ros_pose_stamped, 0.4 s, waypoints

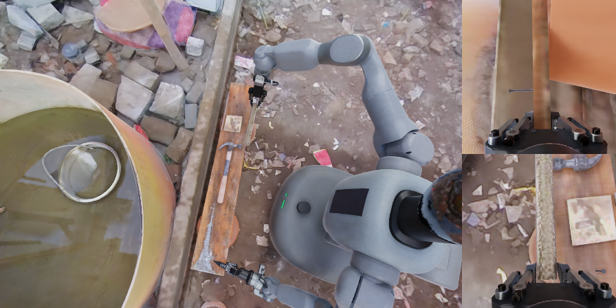R 526 -375 291, -6 29 -96, 98 22 0, 28. L 373 420 168, 100 4 0, 0 -4 -100, 19. Camera 400 183 1422, 11 -23 -97, -90 -43 0
right_pose: {position: {x: 0.5261, y: -0.3753, z: 0.2910}, orientation: {x: -0.619, y: -0.772, z: -0.093, w: 0.115}}
right_gripper: {position: 0.0283}
left_pose: {position: {x: 0.3728, y: 0.4199, z: 0.1680}, orientation: {x: -0.521, y: 0.479, z: -0.500, w: 0.499}}
left_gripper: {position: 0.0190}

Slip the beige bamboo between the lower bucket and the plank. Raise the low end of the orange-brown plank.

right_pose: {position: {x: 0.4847, y: -0.3002, z: 0.2873}, orientation: {x: -0.630, y: -0.760, z: -0.104, w: 0.118}}
right_gripper: {position: 0.0000}
left_pose: {position: {x: 0.3729, y: 0.4199, z: 0.1681}, orientation: {x: -0.522, y: 0.480, z: -0.499, w: 0.498}}
left_gripper: {position: 0.0000}
